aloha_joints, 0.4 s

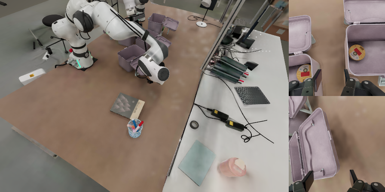R joints -14 47 8 -74 23 83 -60, 585 -482 137, -48 54 -69, 55 -43 -72, 73. L joints -52 31 -20 -97 45 136 -78, 332 -140 188, 43 -15 -89, -32 -95 1, 47. Camera 855 -1161 849, -21 55 -81, 89 45 8
[-0.903, 0.543, -0.349, -1.684, 0.785, 2.375, -1.361, 0.54, -0.248, 0.818, 0.138, -1.287, 0.398, 1.449, -1.042, 0.83]

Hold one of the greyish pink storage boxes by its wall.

[-0.999, 0.718, -0.292, -1.470, 0.855, 2.331, -1.420, 0.49, -0.248, 0.819, 0.138, -1.284, 0.398, 1.449, -1.042, 0.83]
